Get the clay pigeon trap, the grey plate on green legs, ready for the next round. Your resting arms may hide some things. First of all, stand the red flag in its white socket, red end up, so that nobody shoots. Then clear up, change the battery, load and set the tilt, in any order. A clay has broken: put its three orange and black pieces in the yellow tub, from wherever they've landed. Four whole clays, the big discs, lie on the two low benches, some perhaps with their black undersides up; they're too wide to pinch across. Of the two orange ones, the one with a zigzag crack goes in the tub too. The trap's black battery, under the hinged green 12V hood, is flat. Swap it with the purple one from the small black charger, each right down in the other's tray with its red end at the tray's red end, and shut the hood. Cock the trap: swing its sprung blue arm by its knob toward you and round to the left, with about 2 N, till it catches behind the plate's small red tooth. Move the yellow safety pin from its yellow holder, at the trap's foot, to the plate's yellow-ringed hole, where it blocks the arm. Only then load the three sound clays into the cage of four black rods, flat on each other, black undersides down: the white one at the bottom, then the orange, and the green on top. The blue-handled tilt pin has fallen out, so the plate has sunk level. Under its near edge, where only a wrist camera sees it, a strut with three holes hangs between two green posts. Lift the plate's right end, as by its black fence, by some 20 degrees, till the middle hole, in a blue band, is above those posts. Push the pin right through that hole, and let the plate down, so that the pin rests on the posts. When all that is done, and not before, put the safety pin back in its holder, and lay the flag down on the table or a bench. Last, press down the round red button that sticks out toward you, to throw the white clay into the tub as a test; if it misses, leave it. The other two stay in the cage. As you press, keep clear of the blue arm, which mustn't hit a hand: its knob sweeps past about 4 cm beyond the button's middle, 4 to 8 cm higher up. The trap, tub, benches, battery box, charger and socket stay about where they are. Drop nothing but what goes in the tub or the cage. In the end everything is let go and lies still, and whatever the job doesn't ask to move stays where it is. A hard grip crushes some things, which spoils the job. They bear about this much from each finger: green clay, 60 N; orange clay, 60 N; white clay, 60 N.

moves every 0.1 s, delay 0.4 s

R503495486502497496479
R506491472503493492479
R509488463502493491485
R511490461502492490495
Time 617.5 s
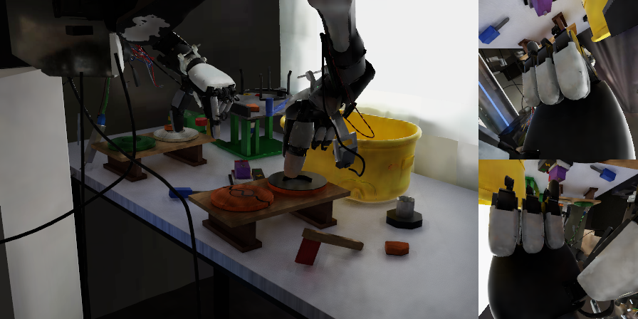C518 R520583505440580501498500400095 L473584564463576447578494438094

R511492460501490489500
R508495466500492491500
R509497466500491490500
R510499463500489488500
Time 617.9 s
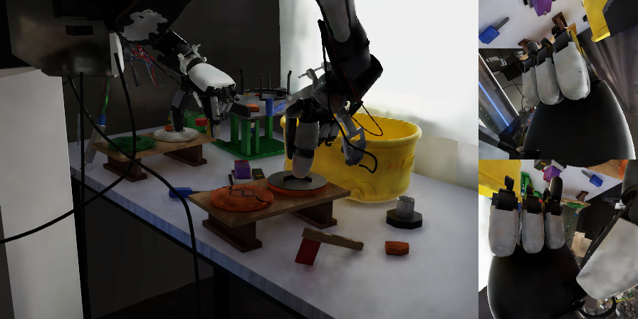C518 R522580496449586500507504400077 L473584564463576447578494438094

R505500472499492493500
R507506473498492493500
R511511473500488489500
R510519468499487489500
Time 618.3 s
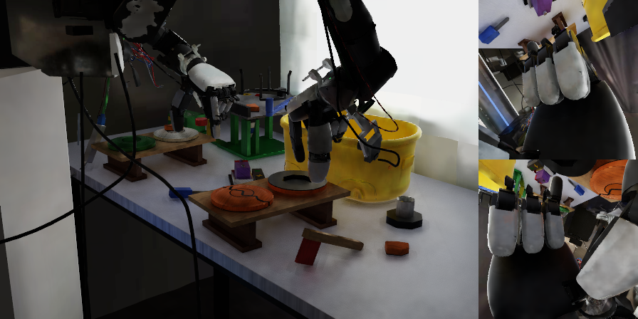C518 R526579484463593497521505402077 L473584564463576447578494438094

R507524470499489492500
R503522475499491495500
R500519479499493497500
R499515483500495497500
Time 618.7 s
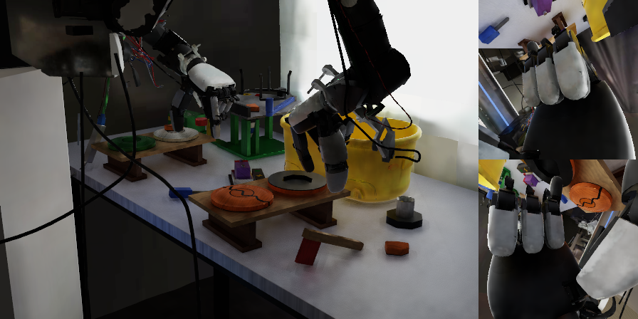C518 R531580475479598495535502406077 L473584564463576447578494438094

R500513486501496498500
R499511488500497499500
R499509491500497498500
R499507492500497498500
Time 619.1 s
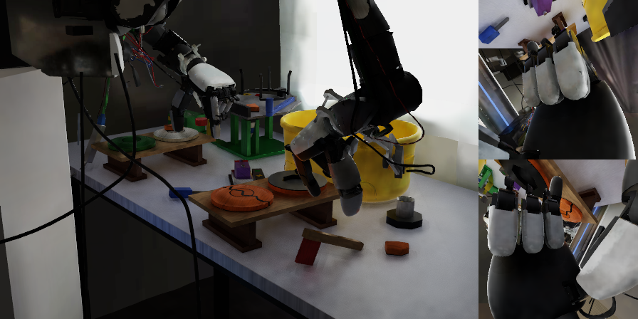C518 R534587467490599493546499411077 L473584564463576447578494438094

R499507493
R500507493500498499500
R500507493501497498500
R499505494
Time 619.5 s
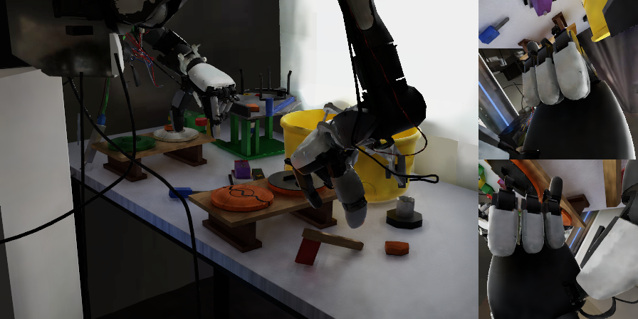C518 R534590463494600494550498414077 L473584564463576447578494438094

R498503496
R499501499
hold
hold
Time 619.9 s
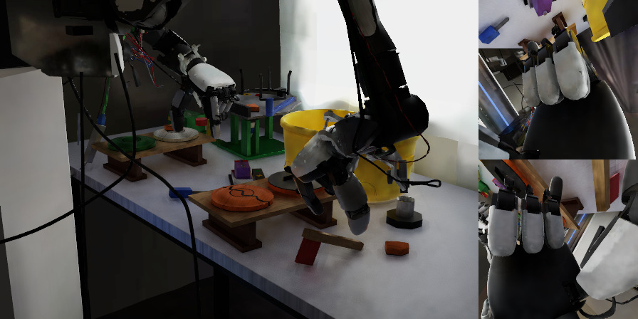C518 R535592461497600495553498415076 L473584564463576447578494438094

R497509499501499495464
R495516499502499492464
R491516497500500495474
R490515497501500501490
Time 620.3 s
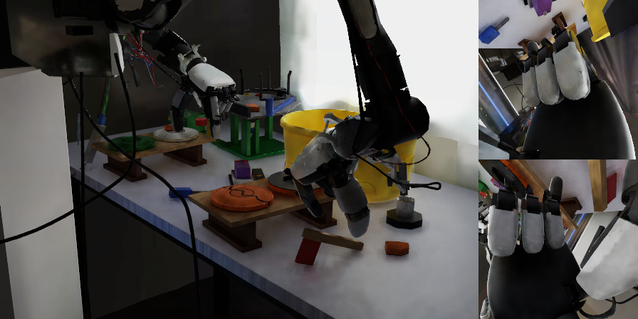C518 R534593460497600495553498415076 L473584564463576447578494438094

R494512499502500503500
R497512500503500503500
R499511500503500502500
R499510500503500502500
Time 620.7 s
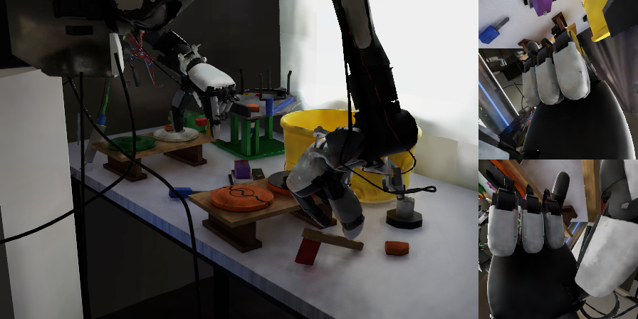C518 R534597461506600498554495416043 L473584564463576447578494438094

R499509500
R498509500502500502500
R499507500
R499504500
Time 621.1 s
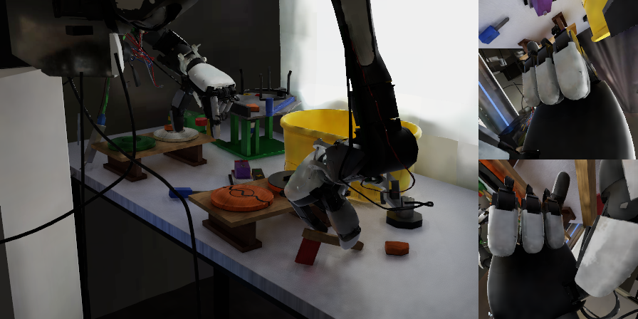C518 R533600461503600501554499416042 L473584564463576447578494438094

R499502500
hold
hold
R500500500500500500460
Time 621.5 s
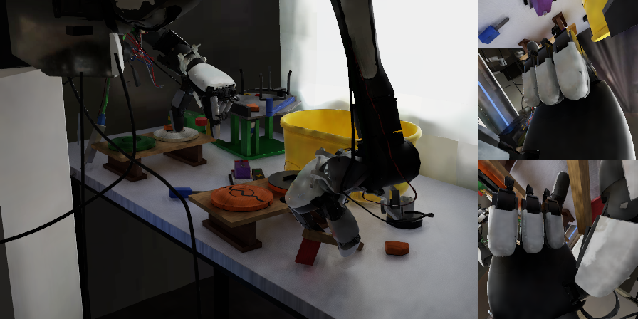C518 R533603460501600503554502416042 L473584564463576447578494438094

R500500500500500500460
R500500500500500500473
R500500500500500500490
R500500500500500500490
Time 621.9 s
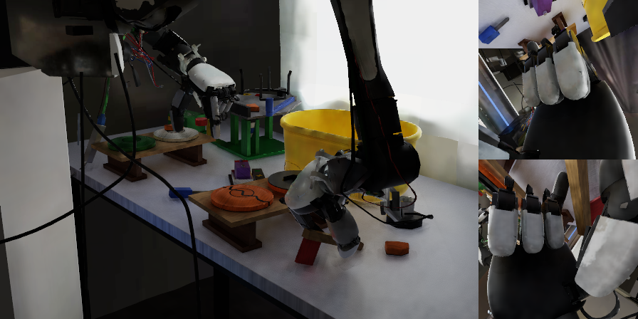C518 R533603460501600503554502416035 L473584564463576447578494438094

R500500500500500500490
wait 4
R500479500
R500458500
R505450508500504504490
R512454516499508508490
R517468521499511509490
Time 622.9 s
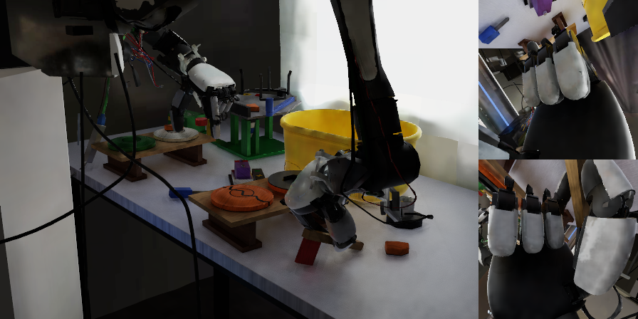C518 R533603460501600503554502416013 L473584564463576447578494438094

R519478523501512510490
R519486522501513511490
R520490520501512511490
R520492519501512511490
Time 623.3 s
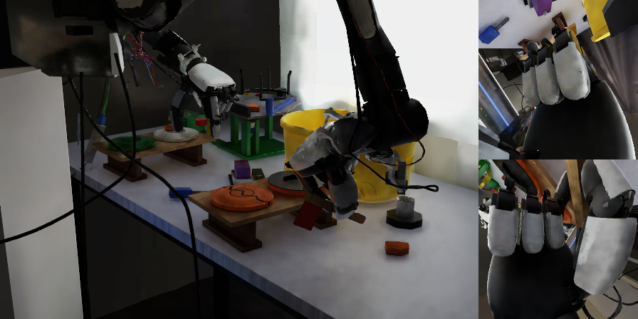C518 R534589462490599501546506411013 L473584564463576447578494438094

R521493519501513511490
R520494519501513512490
R519495518501513512490
R520495518501513512490
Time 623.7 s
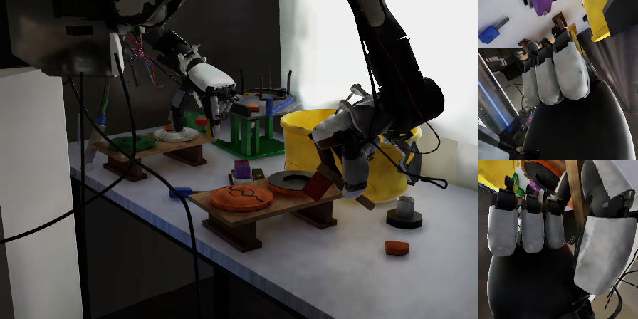C518 R540583471470595504525513404013 L473584564463576447578494438094

R520496517501513512490
R521496518502512512490
R521496517501512513490
R521497517501513513490
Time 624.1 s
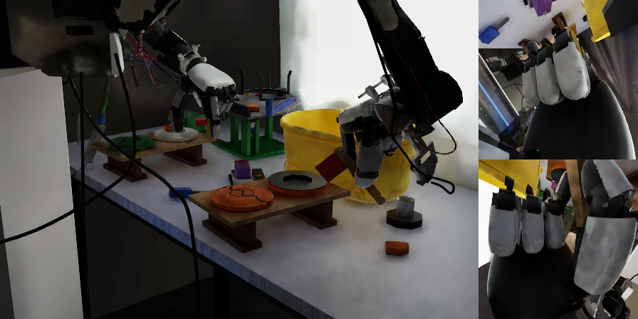C518 R546581476455589510507515401013 L473584564463576447578494438094

R521497517501513512490
R520498516501513513490
R521498516502512513490
R521499516502512513490
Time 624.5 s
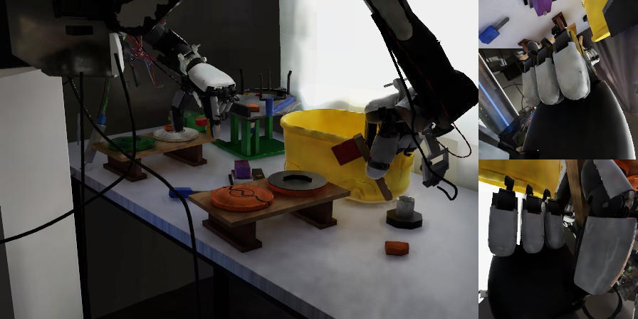C518 R552579482441579520487515402013 L473584564463576447578494438094

R521500516501513513490
R513502511500508508490
R512503510500507507490
R511502510501507509490
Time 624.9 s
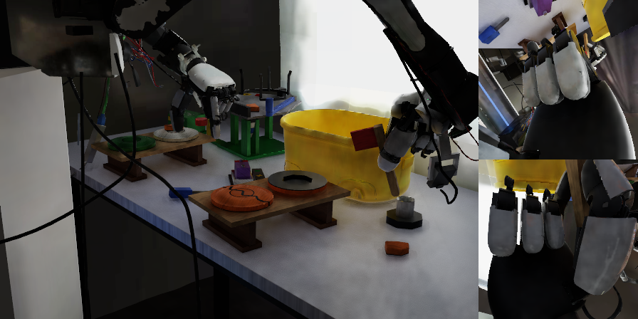C518 R559577488431566532467511406013 L473584564463576447578494438094

R512503510501507508490
R508503506500504504490
R506503506500504504490
R505503506501504505490
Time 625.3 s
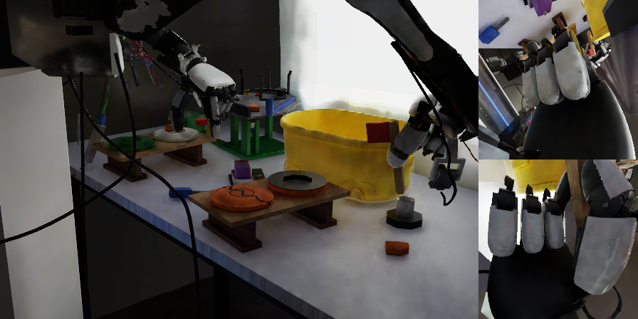C518 R565577492427554542454505412013 L473584564463576447578494438094

R506503506501504505490
R506503506500504505490
R506503506500504505490
R506503505500504504490
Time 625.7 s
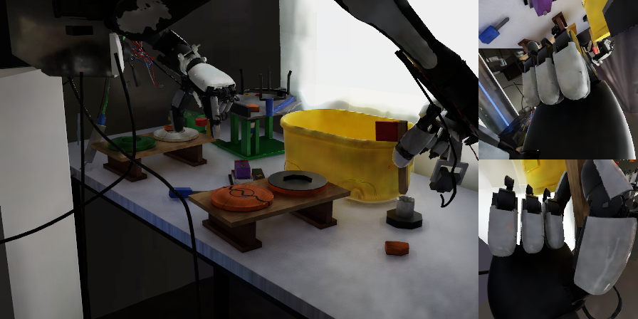C518 R567578494426550546449503414013 L473584564463576447578494438094

R504502503500503502490
R502501502
hold
hold
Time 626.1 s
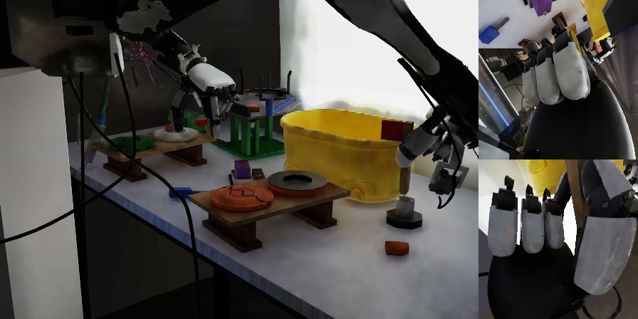C518 R570579496426544550444499417013 L473584564463576447578494438094

hold
R501502501
R501504501499500500490
R501510500
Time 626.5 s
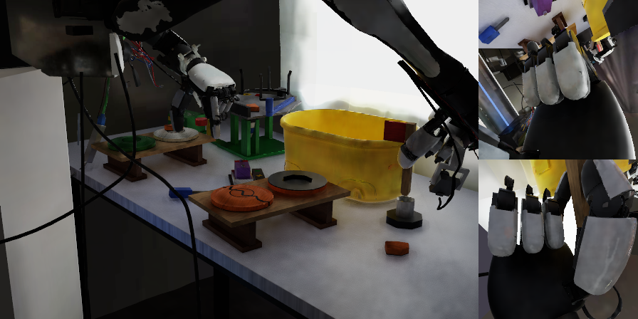C518 R570579497426544551443499418013 L473584564463576447578494438094

R500515500
R499517500
R498517500
R498514500
R499509500
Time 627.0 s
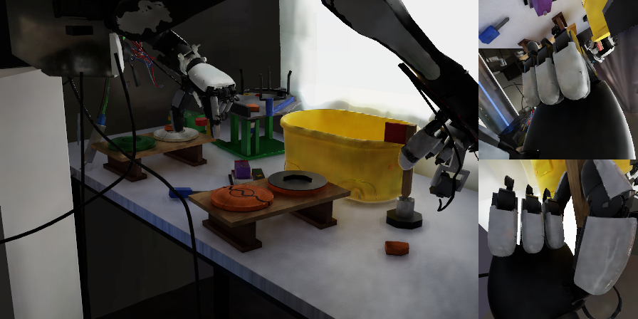C518 R571581497426544552442499418013 L473584564463576447578494438094

R499507499
R500507499
R500508499
R499510500
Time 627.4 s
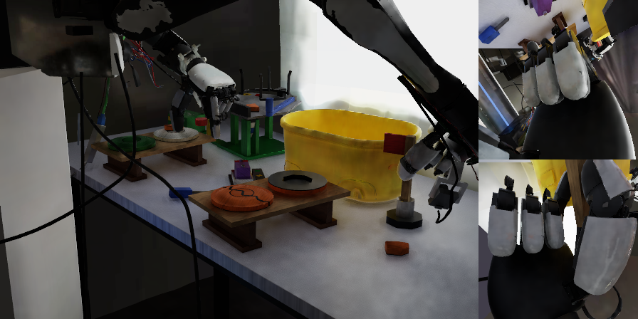C518 R571586498426544551442498418013 L473584564463576447578494438094

R499508500
R499505500
hold
hold
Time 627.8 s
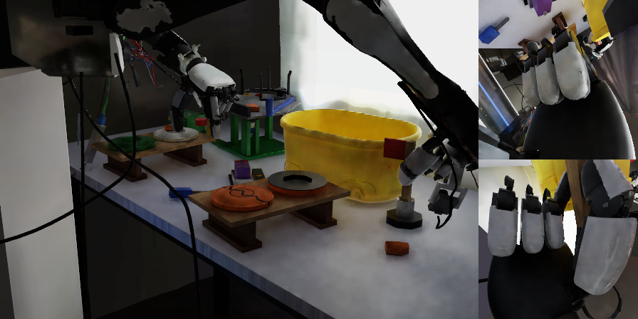C518 R571588497426544552442499418013 L473584564463576447578494438094

hold
R500500499500500500540 L500500500500500500461
R500500500500500500540 L500500500500500500461
R500500500500500500538 L500500500500500500471
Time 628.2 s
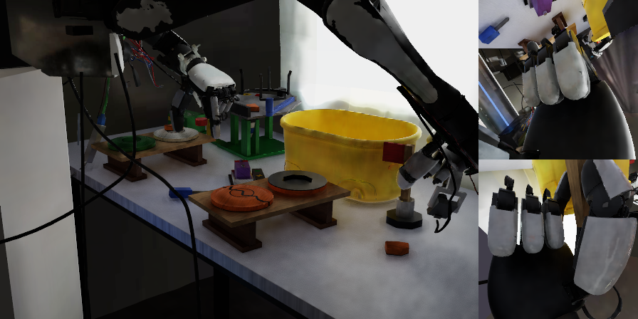C518 R571590498426544551442498418013 L473584564463576447578494438094

R500500500500500500525 L500500500500500500488
R511493492500500500517
R522487484500500500511
R522489485499500498508
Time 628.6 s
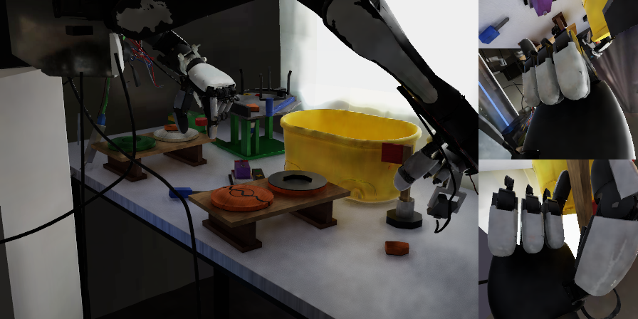C518 R571590498426544551442499418033 L473584564463576447578494438064

R516495481497498491506 L501495500505494497500
R508499478496494487505 L502490500509488495500
R499505476494492486505 L502483503511485494500
R493508479494492485505 L504481507511484493500
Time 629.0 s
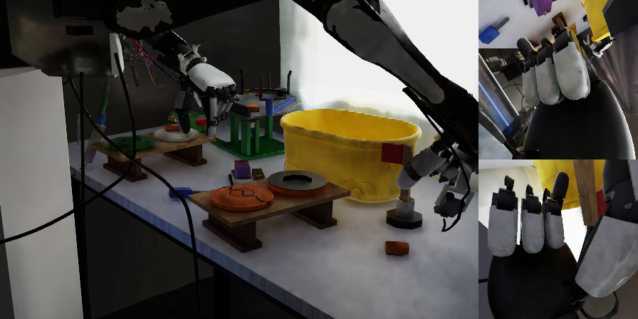C518 R576586494426543552442499419048 L473584564463576447578494438057

R490507480494493485505 L506479510512483493500
R489507480494494486505 L506479510511483494500
R491506479494495485505 L508478511511484493500
R491505479494495485505 L509479512511483493500
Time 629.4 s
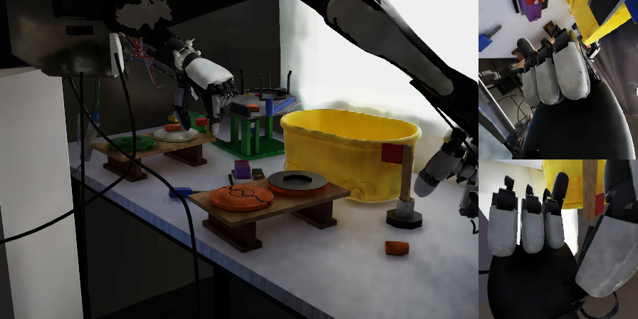C518 R578588487432559543449504414049 L474581564475584452585495448057

R490505479493495486505 L509479514511483494500
R491505480493495485505 L509479514511483495500
R491505480493495485500 L511480519512484496500
R490505480493495486500 L512482521511483498500
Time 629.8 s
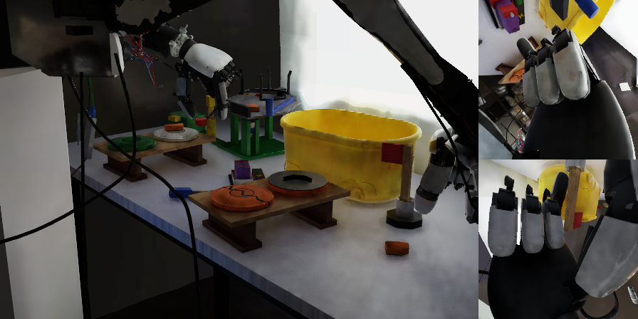C518 R576592479445577532459508409049 L478574569493593463594493466057

R490504481493495486500 L516485527511484501500
R490504483493495487500 L518488529511486503500
R491503488495497492500 L514494515503490503500
R492502490497498494500 L513493513503493503500
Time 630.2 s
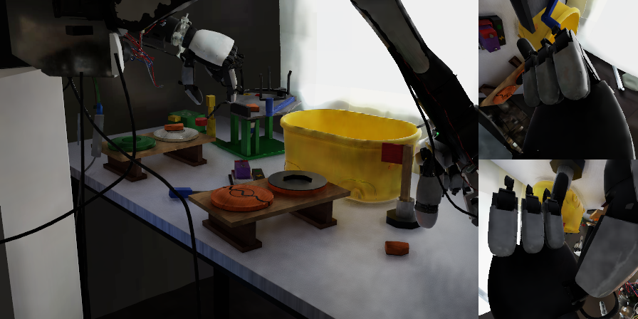C518 R574595472463591520468508406049 L482566576506598479599491486057

R495501491497498493500 L511492516505494504500
R495502492497498494500 L511492515504494503500
R495502494497499496500 L509494512502495502500
R496501495498499496500 L508495510503496502500
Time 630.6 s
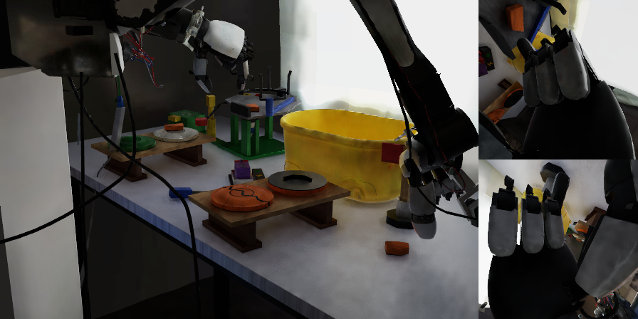C518 R572597466478597511475505403049 L487562586505600493600495502057

R496500496499499497500 L506496507502497502500
R496501494498499497500 L504498503
R496501493497499495500 L503499500
R495501493497499494500
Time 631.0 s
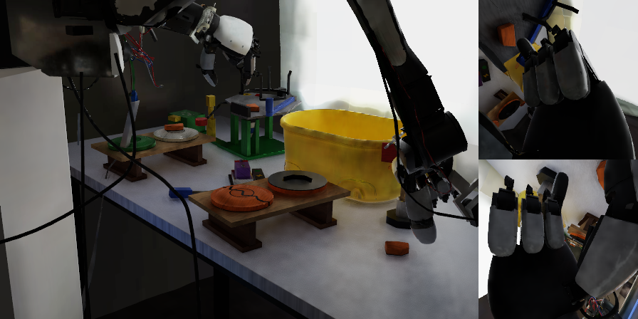C518 R571598463487599507478504403049 L490559591502600499600499509057

R494502493497498495500
R494502493497498495500
R496501495498499497500
R496500498
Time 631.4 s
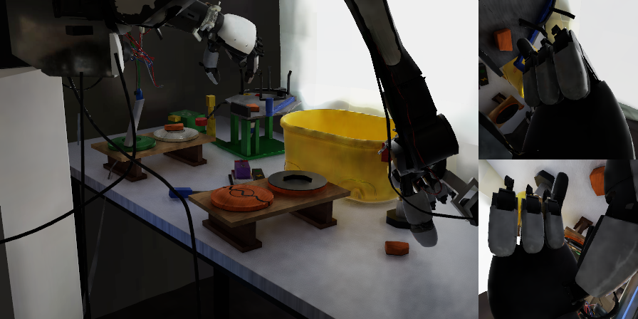C518 R570598461495600503480502402049 L491559593500600500599500511057

hold
hold
hold
hold
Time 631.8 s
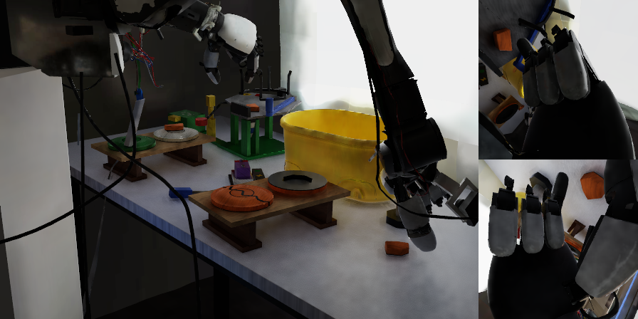C518 R569599459500600500482500402049 L491559593500600500599500511057

R489499508500501500496
R481499516500502500500
R481500515
R485505513501502501500
R489510509
R489511508501502501500
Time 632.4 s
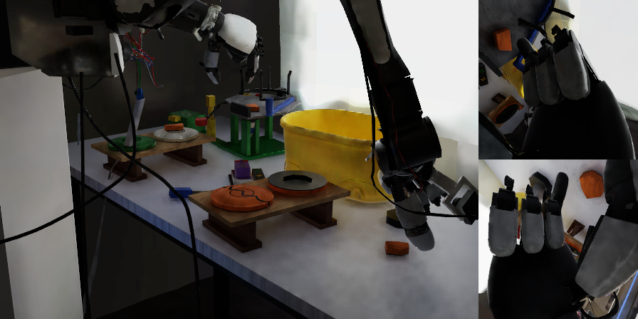C518 R567599460501600499481499402049 L491559593500600500599500511057

R491513505
R494513503
R497513501
R499511501
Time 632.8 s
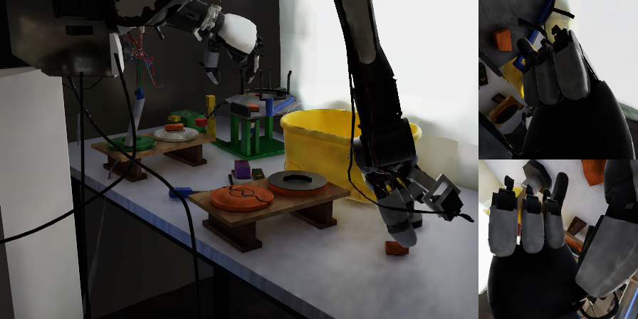C518 R563600464502600500480500402049 L491559593500600500599500511057

R501510501
R500510501
R500510500
R500507500
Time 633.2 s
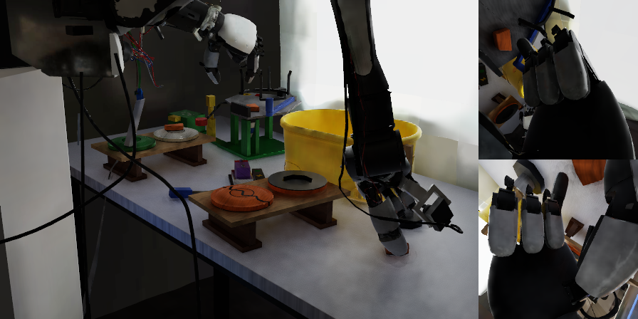C518 R560604465500600500479500402049 L491559593500600500599500511057

R500504500
R500503500
R500503500
R500502500
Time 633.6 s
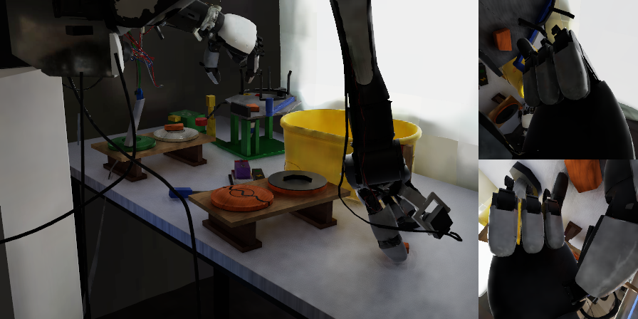C518 R561607465500600500479500402049 L491559593500600500599500511057

R500502500
R500502500
R500502500
R500502500
R500502500
R500502500
R500502500
R500502500
R500502500
R500501500500500500460
R500499500500500500460
R499500501500500500463
R500499501500500500474
R500499500500500500474
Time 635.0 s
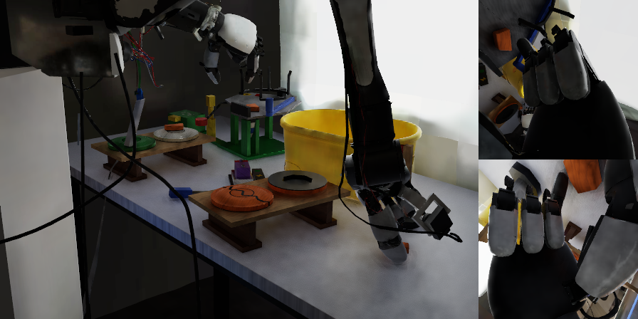C518 R561607465500600500479500402044 L491559593500600500599500511057

R499499500500500500474
hold
hold
hold
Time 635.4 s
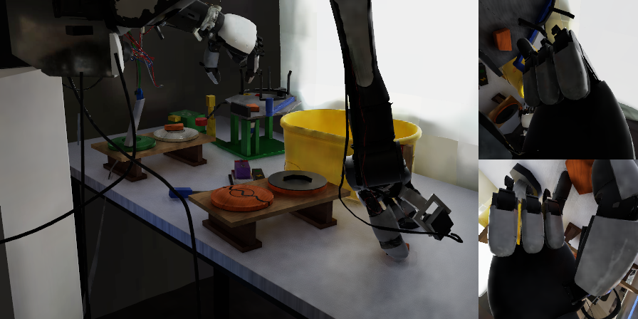C518 R561607465501600500479500402030 L491559593500600500599500511057

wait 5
R499477501
R499455502
R498443517499501495490
R499442530499503490490
R492448540501504491490
